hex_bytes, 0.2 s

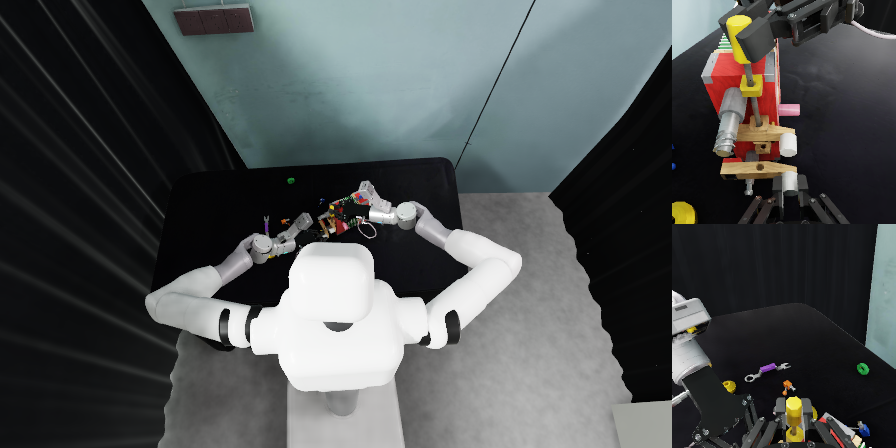R -10 1081 655, -93 26 27, 28 0 96, 14. L -48 1200 604, 76 50 42, 49 -1 -87, 15. Camera 1278, 0 88 48, 100 0 0

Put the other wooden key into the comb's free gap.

800800800800800800FFF8267FE8417F380B813FFF
